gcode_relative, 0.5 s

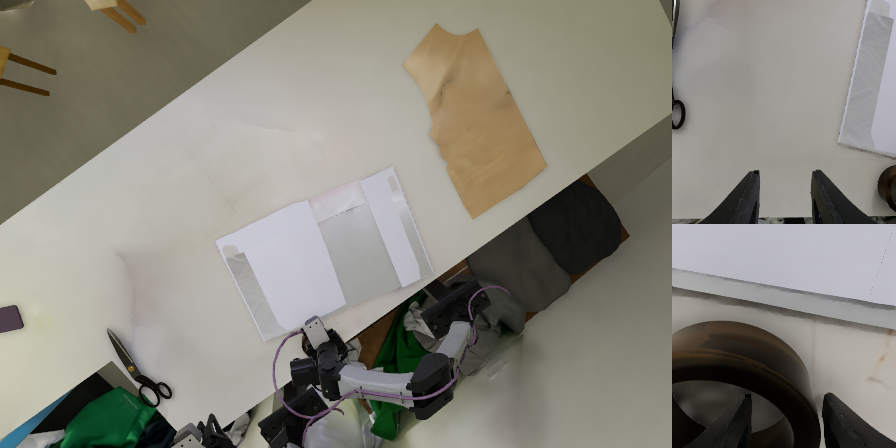R 170 73 25, 0 0 -100, -1 -100 0, 36. L 272 356 301, 45 -2 -89, 2 -100 3, 26. Camera 651 -161 1159, -18 1 -98, -55 -83 9

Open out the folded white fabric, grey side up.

T1 G91 G1 X2.2 Y-5.9 Z36.1 A0.1 B-0.2 C-0.1 S35.8
T2 G91 G1 X10.3 Y-44.4 Z-23.0 A-0.7 B-0.2 C-1.8 S25.8
